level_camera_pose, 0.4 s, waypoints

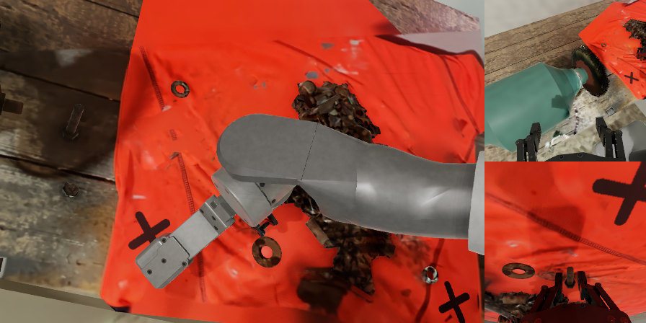R 290 710 319, 28 92 28, -71 0 70, 20. L -177 428 198, 39 58 71, 88 -2 -47, 72. Camera 727, 34 83 44, 92 -38 0
R573677330528592528429500570020 L456607300539558571588498453072

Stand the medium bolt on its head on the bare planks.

R573678330529591529430500571021
